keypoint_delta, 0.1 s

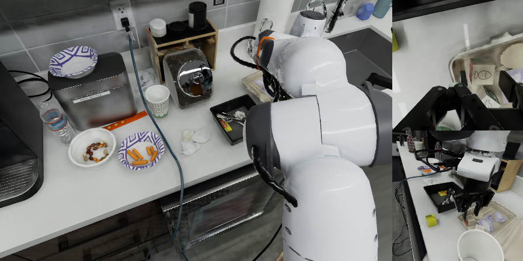R 314 705 670, -1 100 2, -24 -2 97, 46. Camera 759, 0 80 60, 100 0 0

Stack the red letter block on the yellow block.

R498506506501499492501501501
